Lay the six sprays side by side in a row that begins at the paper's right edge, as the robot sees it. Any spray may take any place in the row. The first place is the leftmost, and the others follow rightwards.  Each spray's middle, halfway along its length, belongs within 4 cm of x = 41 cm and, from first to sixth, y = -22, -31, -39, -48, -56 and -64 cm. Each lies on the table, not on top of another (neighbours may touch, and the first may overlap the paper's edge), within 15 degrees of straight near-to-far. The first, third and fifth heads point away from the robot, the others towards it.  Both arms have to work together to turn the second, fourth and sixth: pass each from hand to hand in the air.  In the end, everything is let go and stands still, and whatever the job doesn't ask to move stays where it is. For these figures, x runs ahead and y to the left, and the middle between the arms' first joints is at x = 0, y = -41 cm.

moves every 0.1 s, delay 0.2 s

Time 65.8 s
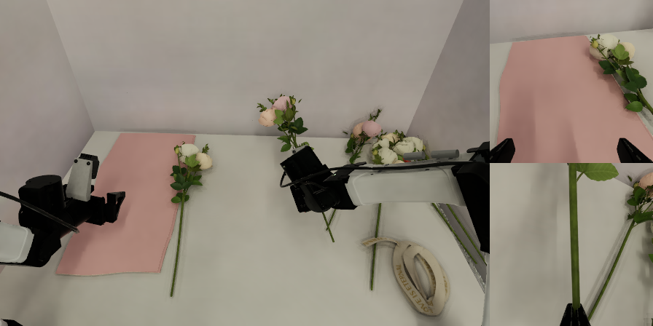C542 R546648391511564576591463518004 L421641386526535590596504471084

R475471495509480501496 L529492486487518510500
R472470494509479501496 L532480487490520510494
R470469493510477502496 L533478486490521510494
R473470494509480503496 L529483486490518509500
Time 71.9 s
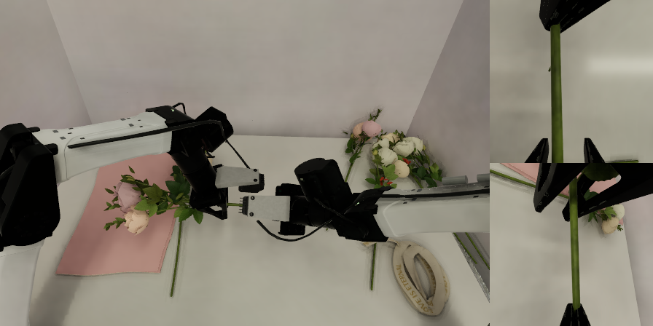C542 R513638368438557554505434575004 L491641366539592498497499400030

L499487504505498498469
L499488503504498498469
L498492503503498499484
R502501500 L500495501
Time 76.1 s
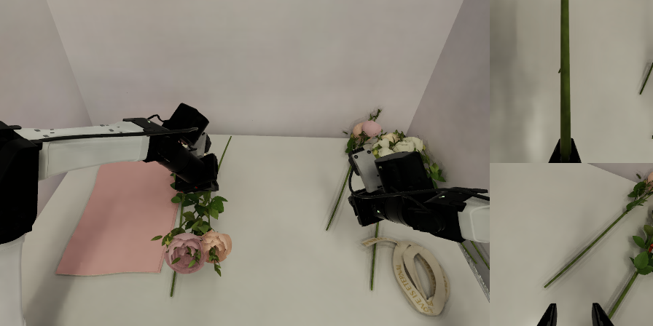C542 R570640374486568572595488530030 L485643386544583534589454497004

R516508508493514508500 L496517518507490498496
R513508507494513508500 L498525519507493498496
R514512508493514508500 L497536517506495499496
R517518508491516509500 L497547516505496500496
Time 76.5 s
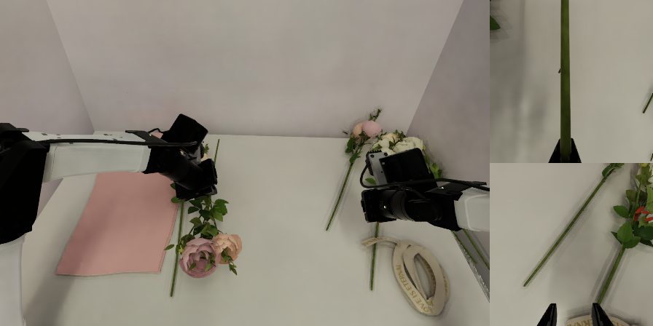C542 R577644376494573568599497513030 L484649388543581539587451504004

R515519507491516510500 L496547515504497501496
R512517506492514509500 L497537515505497500496
R512517506492514509500 L498524516506497500496
R510515507493513509500 L498516516507497499496
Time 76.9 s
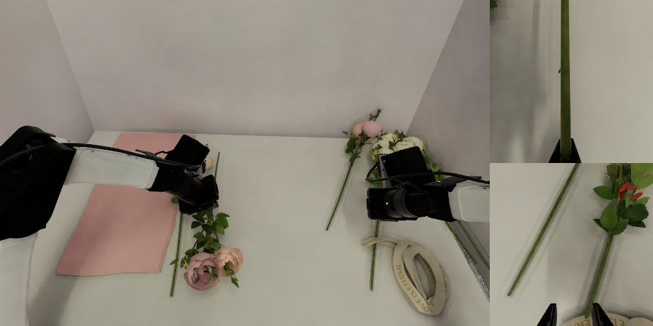C542 R584650378500579562600503495030 L484664387543582538588452505004

R509515507494512508500 L497512515506497500496
R507513505495510507500 L495513513505497500496
R505511504495508506500 L494511511504497501496
R504508504496507505500 L493508510504497501496
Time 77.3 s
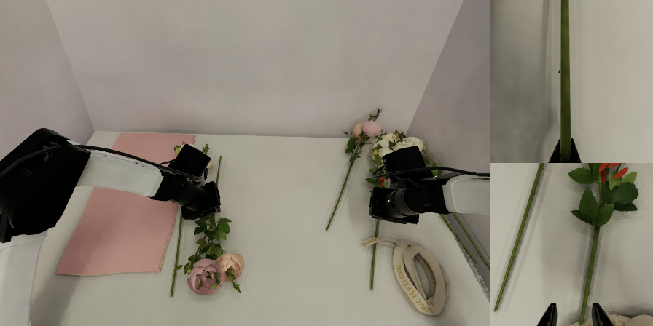C542 R588655379503583556598509481030 L486668389544580540587451503004

R504507505497506505500 L493506510503497502496
R503507504497505504500 L493504510503497502496
R503508504496505504500 L493505510503497502496
R503507504497504504500 L493505510503497502496
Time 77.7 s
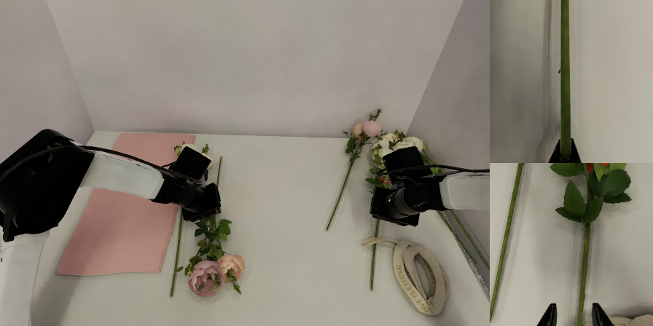C542 R589657380505584553596512474030 L486668389545580540587450503004

R501504504498503503500 L493504509503497502496
R500502502498501502500 L494502507502498501496
R498501502 L496500504
R498501502 L499500502
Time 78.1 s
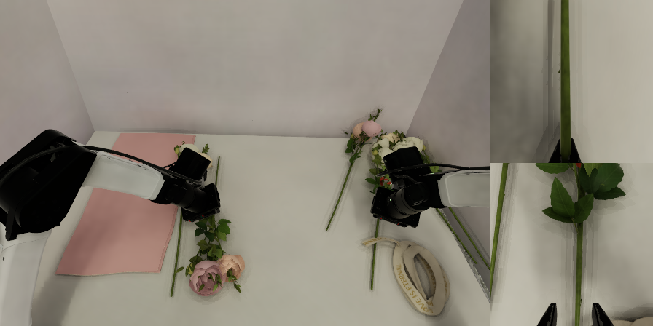C542 R591659380505586551594513469030 L484670391542580543587451504004

R498501502 L500500499
R498502501 L500501498
R499501501 L500501498
L501501498
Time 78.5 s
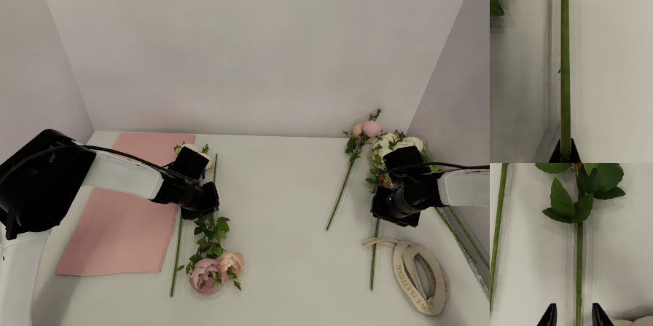C542 R590659380505586551594513469030 L484669392542579544587451505004

hold
hold
hold
hold
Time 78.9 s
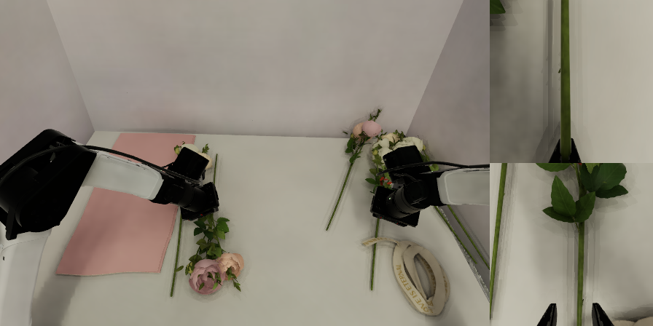C542 R590659381504586550594514469030 L484670392542579544587451504004

R503509504500501500500 L501500499500500500516
R505517508 L501500499500500500516
R506525511500502501500 L501492500501500499517
R505526515502502501500 L502485502503500498500
R502520514504501501500 L503474503505500497505
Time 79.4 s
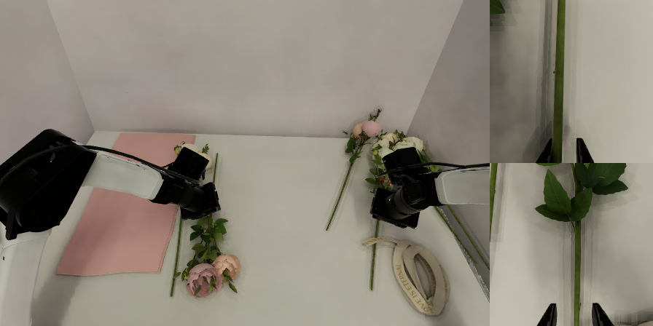C542 R592664381505588547594513467030 L484670392542579544587451504019

R499515512504500501500 L504464505506500496500
R498510509504500501500 L504451505508500495505
R498508506504500501500 L503439506509500494500
R499507503503500500500 L499432503509502495500
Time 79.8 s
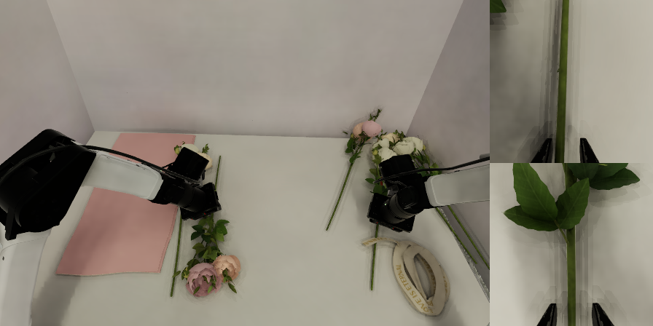C542 R592670384505588548593513466030 L484668392543579544587451504025

R499506502 L494431500507505498500
R500505499 L494443498505505499500
R500505498 L488446497505510502500
R500504497 L482445496506514503500
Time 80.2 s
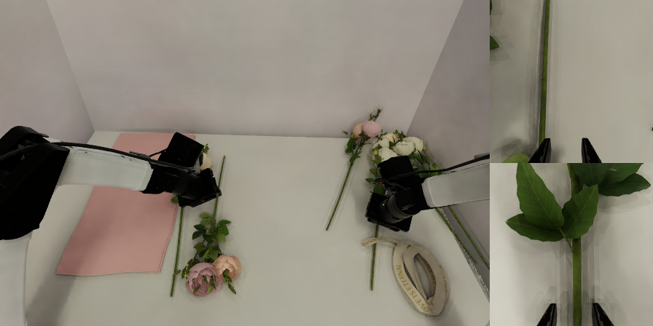C542 R592671386505587549593514466030 L483653392546575548586449498027

R500504497 L483450496505513502500
R500505497 L477453490507516502500
R500505496 L473460483508518502500
R501505495 L474468480507518503500
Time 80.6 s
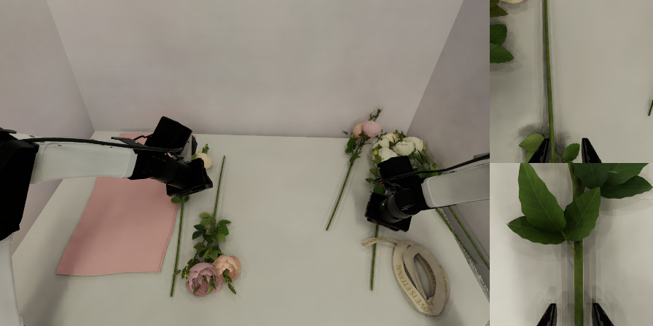C542 R592671386504586550593515466030 L477645392547575546587452488027

R501503497 L469478473506518504506
R502503496 L468485470505519504506
R501503496 L468490468504519504500
R502503496498500499469 L466489468505520504500
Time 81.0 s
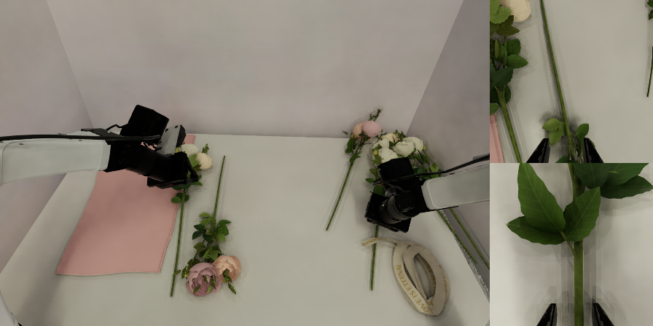C542 R592671386504586551593515466030 L468639387551574543586457473032

R502503496498500499469 L466486469506520504500
R494497498501504499483 L478487474505517502500
R484490500503507498500 L489488481503512500500
R478478502506509497500 L500490487501508499500
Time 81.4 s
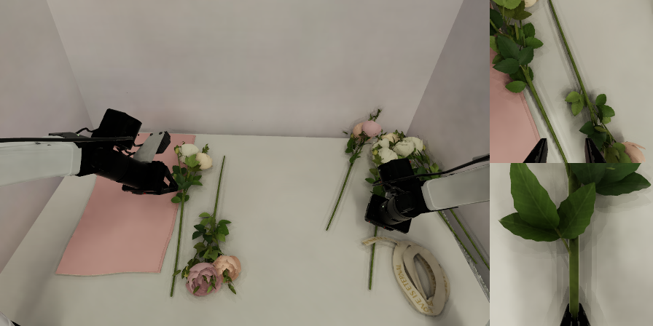C542 R592671386505586551593515466004 L456639380552576539584463459032

R473466505508511496500 L503493490500505498500
R483466509508510497497 L502493491499504498500
R488454514509508498497 L502493492500503498500
R494447515510507499497 L502493493
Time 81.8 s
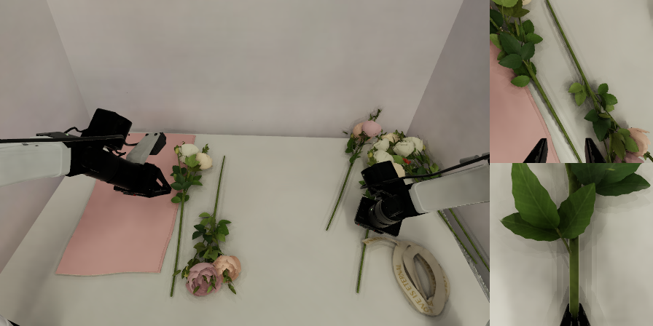C542 R584670383510586550592511463004 L456638379554576537581465454032

R495443514510505499497 L501493495
R494444515511504500497 L501495497
R493449513510502500497
R494456511508502500497
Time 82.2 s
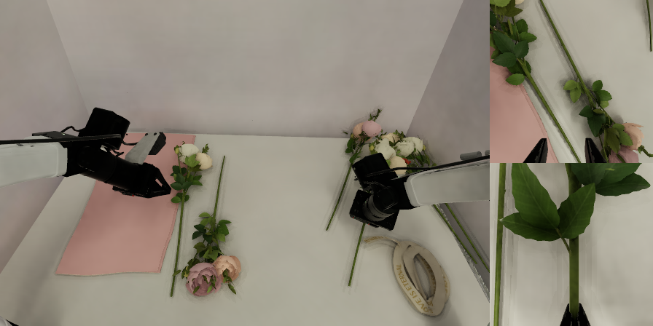C542 R582662384514584553591511460004 L456636377556575536580463452032

R496460509508502500497 L500503500
R496460510508502500497 L500502501
R495460511509502500497
R495459512509501501497
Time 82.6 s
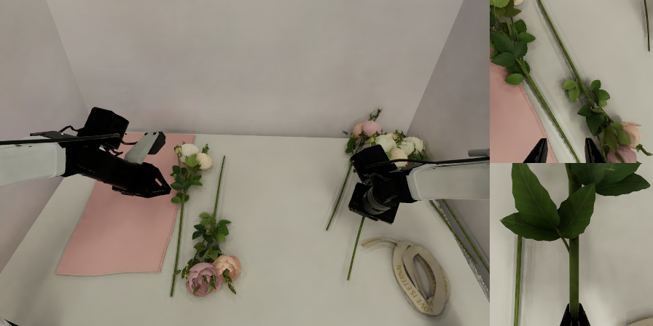C542 R581659384515584553591510460004 L456636377556575536580463452032

R495459513509501501497
R496459512509501501497
R496462512509501501497
R496465511509501501497
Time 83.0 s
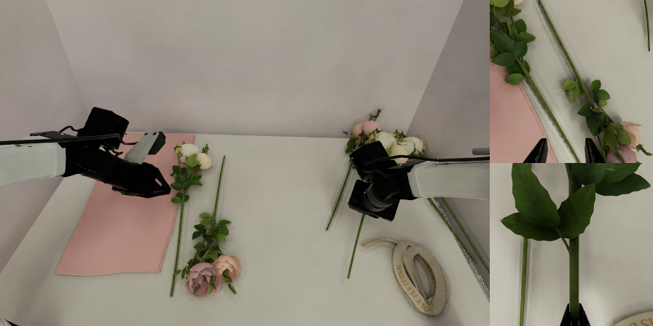C542 R581656384515583553591509460004 L456636377556575536580463452032

R497468510509501501497
R497468511509502501497
R497468511509502501497
R497469511509502501497
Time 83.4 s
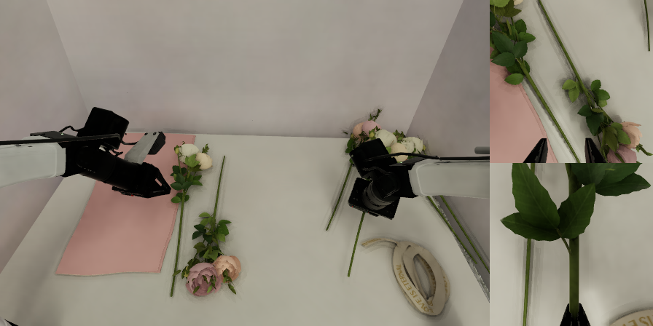C542 R580655384515583554591509460004 L456636377556575536580463452032

R497471511508501502497
R499480508506501501497
R500493503
R501503500
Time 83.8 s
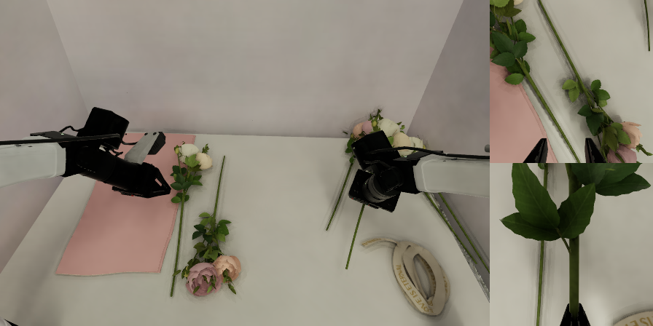C542 R579646387514579560591514460004 L456636377556575536580463452032

R500506499
R500506499
R500506499
R500506499
R500505499
R500505499
R500505499
R500505499
R500505499
R500504499
R500503499
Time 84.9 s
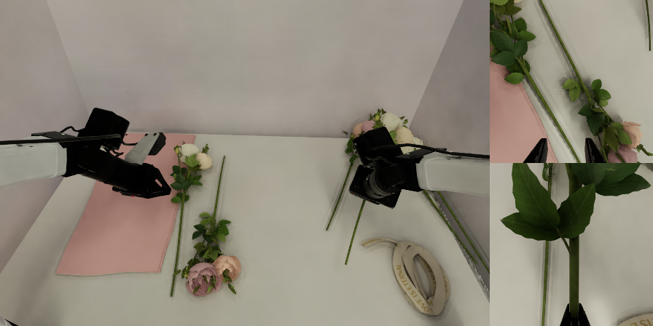C542 R580646388515578560591513460004 L456636377556575536580463453032

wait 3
R485501498499497501497
R469502498499494501497
R469501498499494501497
R462498500499493502497
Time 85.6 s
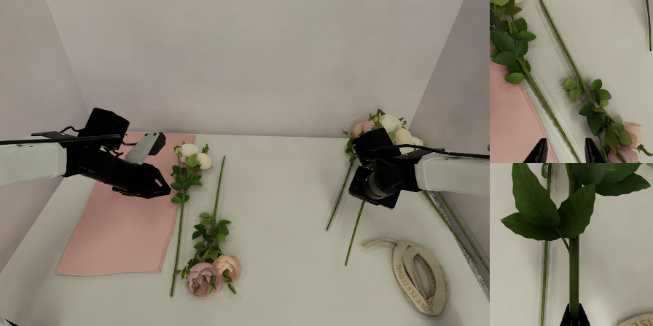C542 R577647387514579560592512462004 L456637377556575536580463453032

R462494502500494502497
R456492503500493502497
R451494501499492502497
R451496499499492502497
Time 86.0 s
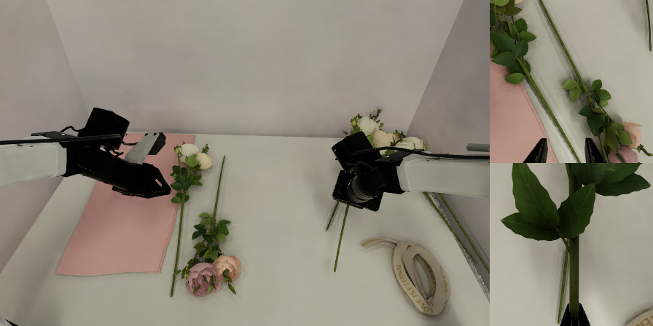C542 R565648386509580559594512470004 L456636377556575536580463453032

R453496499499493502497
R454496498498493502497
R453496499498493502497
R452496498498492502497
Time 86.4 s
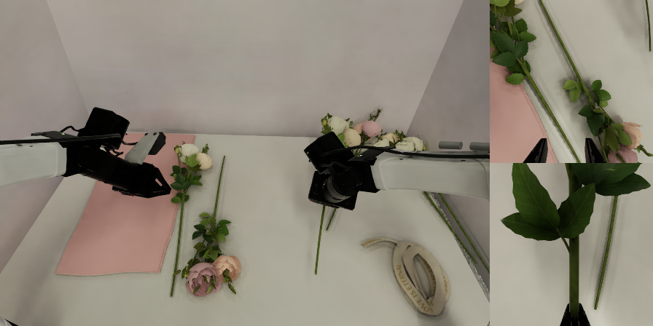C542 R550649386503581559597512479004 L456636377556575536580463453032

R452497497498492502497
R452497496497491502497
R452497496497491502497
R451497496497491502497
